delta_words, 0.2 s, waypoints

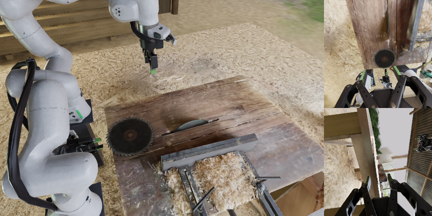R -336 889 589, 94 -1 34, -1 -100 0, 60. L -56 524 764, 0 100 0, 34 0 -94, 88. Camera 899, 0 72 69, 100 0 0

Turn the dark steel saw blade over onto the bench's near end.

R left 8 down 4 near 3 tipleft 1 close 1 L up 1 away 1 tipaway 0 close 1
